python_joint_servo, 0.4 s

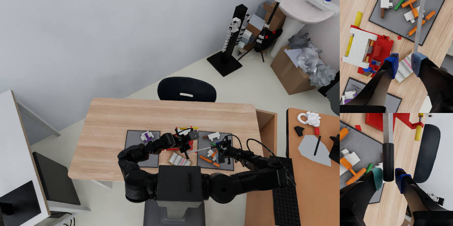R joints -67 103 15 95 -3 -15 22, 256 -222 175, 55 55 -63, 65 19 74, 15. L joints -48 -23 59 114 -50 3 75, 243 -55 237, 20 -52 -83, -93 -36 0, 18. Camera -111 17 1246, 47 2 -88, 2 -100 -2
right.servo_j([-1.174, 1.802, 0.263, 1.658, -0.047, -0.269, 0.382])
right.gripper.move(0.015)
left.servo_j([-0.834, -0.406, 1.023, 1.996, -0.875, 0.052, 1.309])
left.gripper.move(0.018)

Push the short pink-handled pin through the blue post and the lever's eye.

right.servo_j([-1.394, 2.111, 0.102, 1.392, 0.396, -0.560, 0.554])
right.gripper.move(0.000)
left.servo_j([-0.825, -0.527, 1.026, 2.114, -0.864, 0.205, 1.301])
